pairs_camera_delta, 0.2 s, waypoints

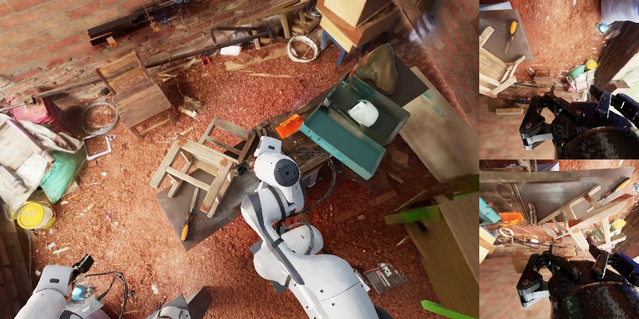R 26 0 1006, -27 -9 96, -85 50 -19, 88. L -538 341 890, -26 -11 96, -84 51 -17, 88. Camera 1389, 0 -30 -95

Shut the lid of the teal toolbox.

R: position x=+6 y=-2 z=+5 rotation rx=-0.4 ry=+0.7 rz=+1.1 grip=-6
